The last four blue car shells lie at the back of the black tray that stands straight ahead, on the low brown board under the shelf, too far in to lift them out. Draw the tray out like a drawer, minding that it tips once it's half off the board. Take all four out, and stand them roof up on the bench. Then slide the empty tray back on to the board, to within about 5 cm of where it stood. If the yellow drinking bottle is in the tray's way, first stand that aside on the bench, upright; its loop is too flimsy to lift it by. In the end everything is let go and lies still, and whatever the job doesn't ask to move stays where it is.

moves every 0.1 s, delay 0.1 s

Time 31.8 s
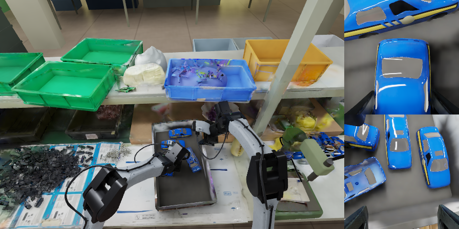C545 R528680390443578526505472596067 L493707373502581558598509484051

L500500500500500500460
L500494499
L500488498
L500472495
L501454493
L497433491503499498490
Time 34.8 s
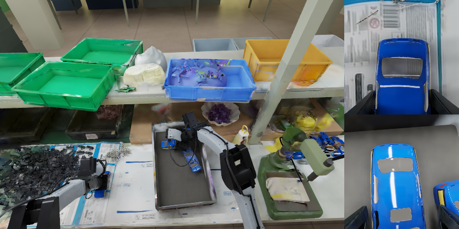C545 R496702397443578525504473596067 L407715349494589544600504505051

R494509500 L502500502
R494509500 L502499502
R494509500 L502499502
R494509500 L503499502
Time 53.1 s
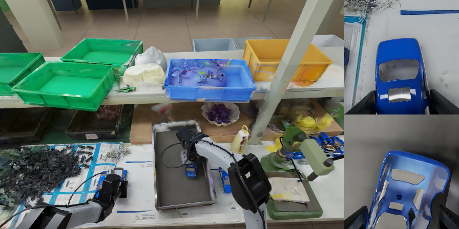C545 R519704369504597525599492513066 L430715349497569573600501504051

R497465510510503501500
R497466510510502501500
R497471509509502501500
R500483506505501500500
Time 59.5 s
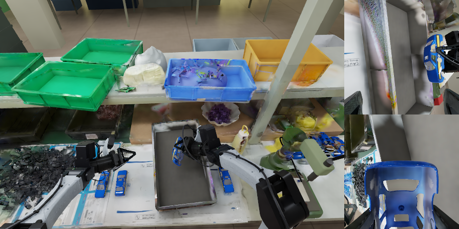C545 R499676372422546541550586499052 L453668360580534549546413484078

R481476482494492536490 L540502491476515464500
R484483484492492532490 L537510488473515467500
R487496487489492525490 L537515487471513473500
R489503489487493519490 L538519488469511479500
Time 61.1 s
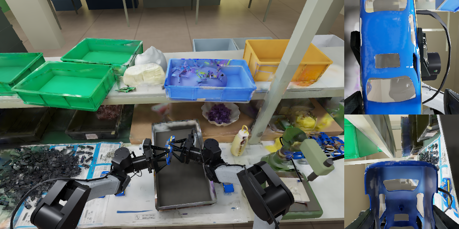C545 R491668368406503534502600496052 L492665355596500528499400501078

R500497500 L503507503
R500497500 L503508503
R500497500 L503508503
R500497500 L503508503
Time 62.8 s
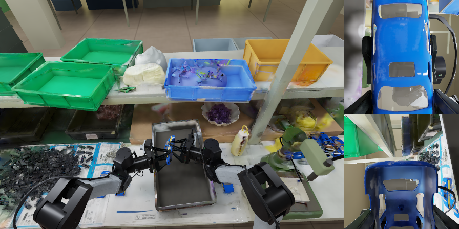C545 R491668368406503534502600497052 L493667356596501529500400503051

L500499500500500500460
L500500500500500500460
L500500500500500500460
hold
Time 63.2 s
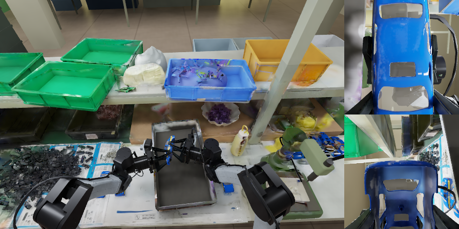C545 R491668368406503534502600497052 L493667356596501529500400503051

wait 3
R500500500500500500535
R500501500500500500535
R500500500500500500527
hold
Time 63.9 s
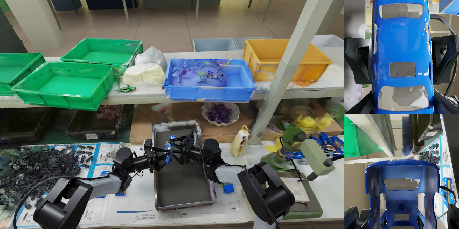C545 R491668368406503534502600497085 L493667356596501529500400504051

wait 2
R505501500 L495499500
R509500499 L489499501
R522501497 L475500502
R532501495 L462501502
R544500494500500498500 L460504498501500506490
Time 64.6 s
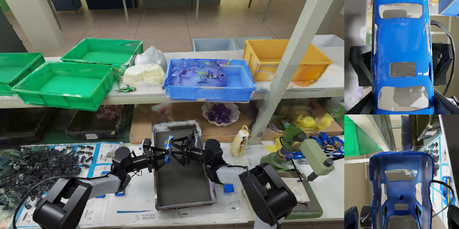C545 R494668367406503534502600497085 L489668358595501530500400504051

R547499492501499495500 L466504489502501513490
R545498488502499485500 L474499482507502522490
R542498486505498477500 L476494483513503527490
R539491487512497472500 L477488489520503530490
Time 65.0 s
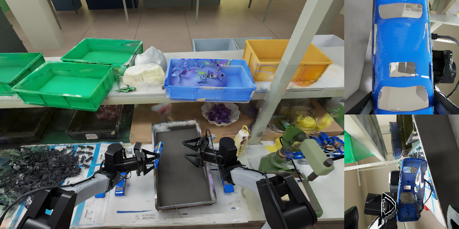C545 R511672363409522535517597482085 L478676353592529527523405522051

R538480495520496471500 L476486497525503532490
R539476500524495469500 L475492499524502534490
R541480504524496467500 L475497501522501536490
R543484506523497466500 L474500500519500537490
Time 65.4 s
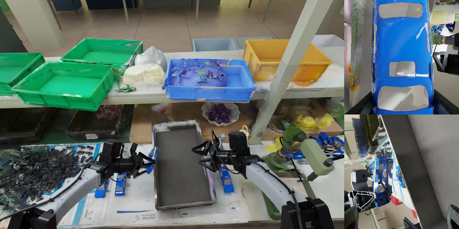C545 R524670356418549531547587487085 L470677349577557528556418513051

R545487507521498464500 L475501499517500538490
R547489507518499464500 L474502500515500538490
R549490507516499463500 L473503501513498538490
R550491506514500463500 L473505502512497538490
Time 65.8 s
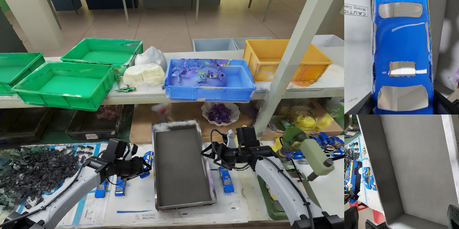C545 R536668353438570535574567497085 L465680345550581531584446505051

R551492504512501462500 L473506502511496538490
R552492503511502462500 L473508503510496538490
R553492503510502463500 L474511504509495537490
R549492503508502466500 L473520504508494529490
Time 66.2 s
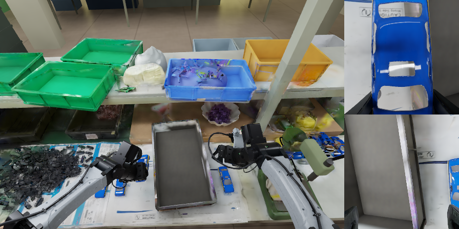C545 R548667351462583540591540502085 L461683342522591535597476501051

R546492503507503468500 L473525502507494522490
R539492503506503473500 L475539500505495514490
R534492503505503477500 L479552495501496509490
R526492503504503483500 L484555494499497506490
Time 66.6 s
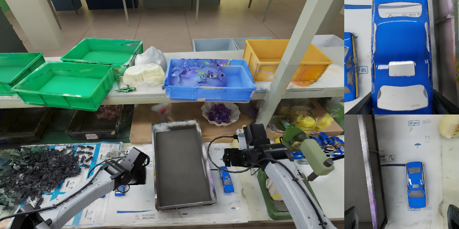C545 R561666350490588546599510503085 L456693344503590543600495503051

R519493503502502488500 L487553493498498505490
R512494503502502493500 L488546494498498504490
R507494505502501496500 L489541493498498504490
R505494505502501497500 L489533494498498503490
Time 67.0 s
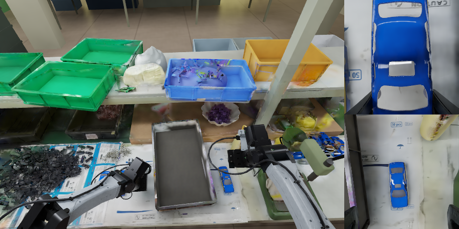C545 R565666349498588547600501502085 L455708343501591542600497503051

R504495505 L489528494498498503490
R503495505 L490521494498498503490
R502495505 L490517494499498503490
R502496504 L490512495499498502490
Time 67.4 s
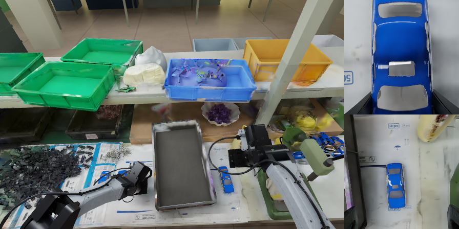C545 R565665350499588548600500502085 L455713343501591541600498503051

R501499503 L490509495499498502490
R501501502 L491508495499498502490
R500502501 L491508495499498502490
R500502501 L491508495499498502490
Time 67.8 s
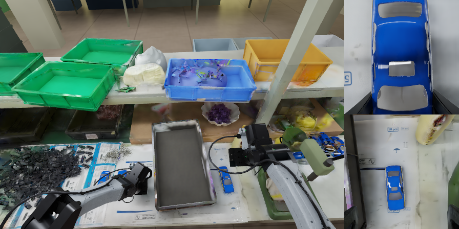C545 R565664350500587549600499502085 L455714343501591542600498503051

L492506496
L495503498
L497501500
hold
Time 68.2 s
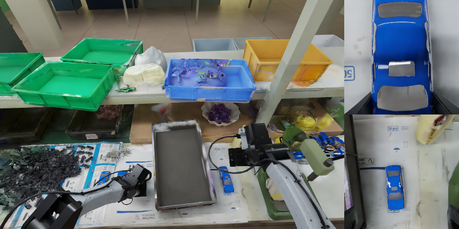C545 R565664351500588548600499502085 L453716341499591541600499504051

hold
hold
L500499500500500500521
L500499500500500500521
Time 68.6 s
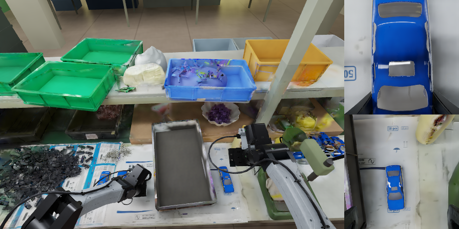C545 R565664351500588548600499502085 L453716341499591541600500504053

L500499500500500500518
hold
hold
hold
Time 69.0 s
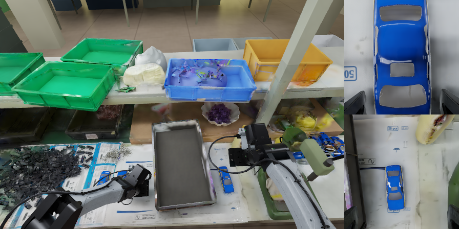C545 R565664351500588548600499502085 L453716341499591541600500504071

L501494500
L501489500
L501472501
L504454506502500498500
L509434509506506497500
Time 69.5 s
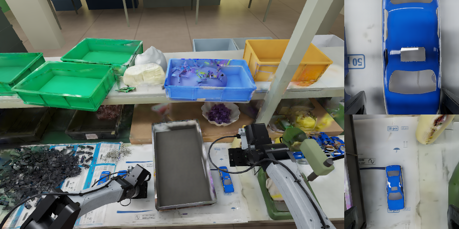C545 R565664351500588548600499502085 L451714338495593536600504504071

L510424507507512496500
L517433499506520497500
L527445496506525498500
L541464488504532499500
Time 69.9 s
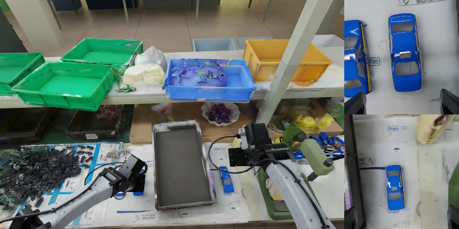C545 R565664351500588548600499502085 L452694339500591540600503495071

L553475480503537500500
L562483475503540500500
L566486473503541501500
L567490474503541501500
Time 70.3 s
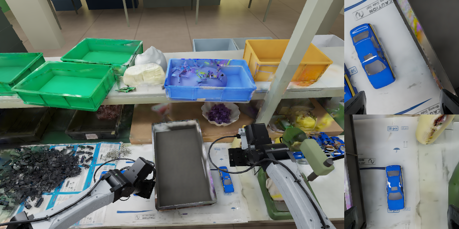C545 R565664351500588548600499502085 L468688332514590540589506456071

L567494475502541501500
L566496474502541501500
L567495473502541501500
L564497473502541501500
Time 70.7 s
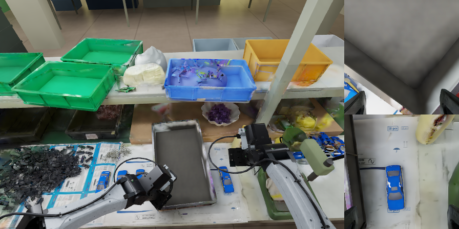C545 R565664351500588548600499502085 L485688326524590536569510428071

L562499474502541501500
L552508478502537500500
L545515481501534500500
L531525486500527500500
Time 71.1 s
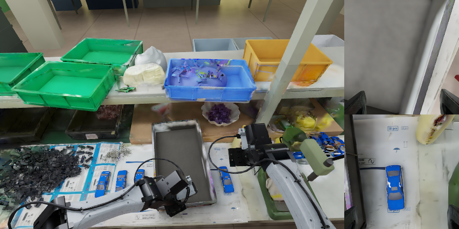C545 R565664351500588548600499502085 L501691321533591527538514409071

L524531490500522499500
L515531491499517499500
L505535490498514502500
L502528491497510502500
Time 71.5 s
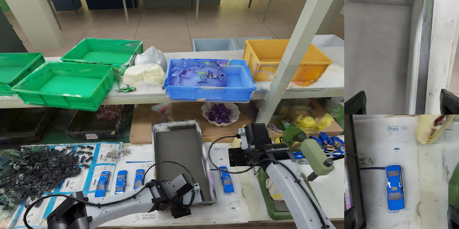C545 R565664351500588548600499502085 L508699321538589523521516404071

L502519491497508501500
L503511492497506500500
L503507493497505500500
L502506493497504500500
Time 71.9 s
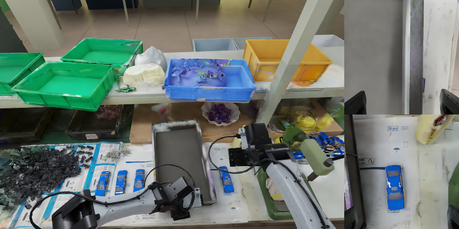C545 R565664351500588548600499502085 L508704320538590521515516402071

L502506493497503500500
L502506493497503500500
L502506493497503500500
L502505494498503500500
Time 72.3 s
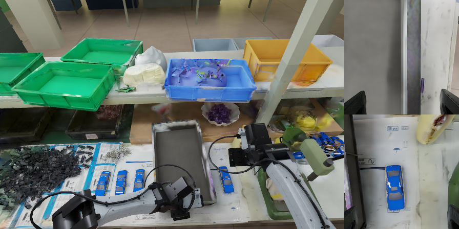C545 R565664351500588548600499502085 L508705319538590519514515402071

L502503496
L501501498
hold
hold
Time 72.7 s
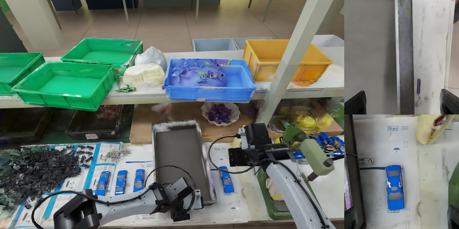C545 R565664351500588548600499502085 L509705318539590518512514402071

hold
hold
L500500500500500500460
L500500500500500500460
L500500500500500500460
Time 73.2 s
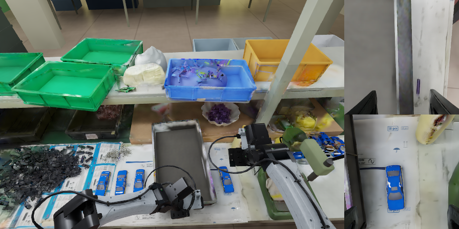C545 R565664351500588548600499502085 L509705318539590518512514402032

L500500500500500500468
L500500500500500500480
L500500499498499500489
L500500499498499500489
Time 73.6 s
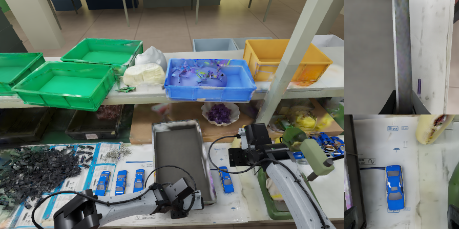C545 R565664351500588548600499502085 L509705318538590519511516402011

L501500499498499499490
L500496504
L499493509497499499490
L497484523495499499490
L497474536493499498490
L496475544492499497490
L495479543492499497490
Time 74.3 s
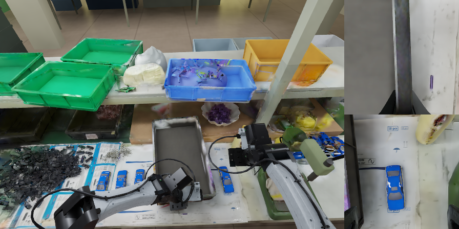C545 R565664351500588548600499502085 L507699328539591515511512401010

L497486532493500498490
L497488531493500498490
L497489534493500498490
L497491532494500498490
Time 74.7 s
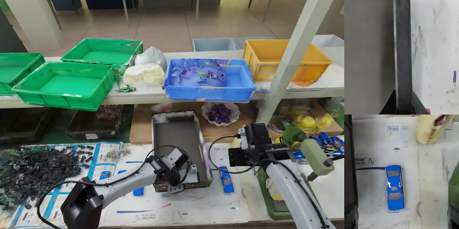C545 R565664351500588548600499502085 L506693339539592510511506401010

L495494535495500498490
L495494537495501498490
L495496533496500498490
L495498533496500498490
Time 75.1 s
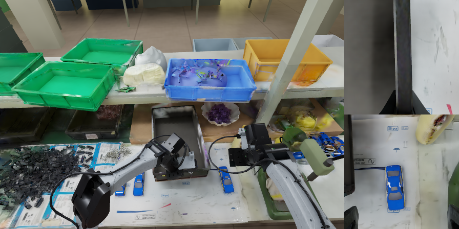C545 R565664351500588548600499502085 L504692352539592507511503401010

L496498530496500498490
L497499529496500498490
L497500520496500498490
L497500516496500498490
